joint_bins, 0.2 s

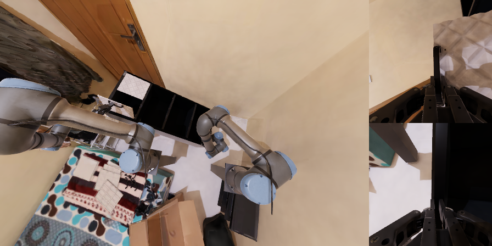R joints -48 -197 -105 43 120 -43, 253 -69 352, -22 48 -85, 97 2 -23, 11. L joints -2 -129 -100 -120 35 285, 365 690 921, 81 -58 -11, 17 41 -90, 13. Camera 71 -20 1598, 31 15 -94, 18 -98 -10

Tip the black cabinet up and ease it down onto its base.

128 128 128 128 128 128 30 128 130 126 128 128 128 0
